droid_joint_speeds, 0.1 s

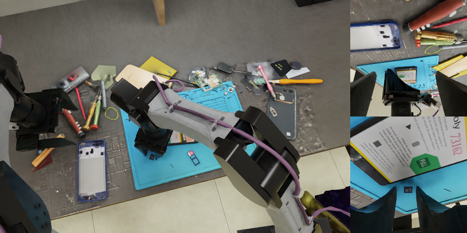R joints 44 125 92 -58 -1 71, 262 70 15, -1 0 -100, -46 -89 1, 27. L joints 15 105 83 -68 9 -70, 329 256 104, 3 -16 -99, 100 -8 5, 86. Camera 50 38 809, 36 -5 -93, -13 -99 0

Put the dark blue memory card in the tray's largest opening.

[0.00, 0.00, 0.01, 0.00, 0.01, 0.00, 0.74, 0.00, 0.00, 0.00, 0.00, 0.00, 0.00, 0.00]
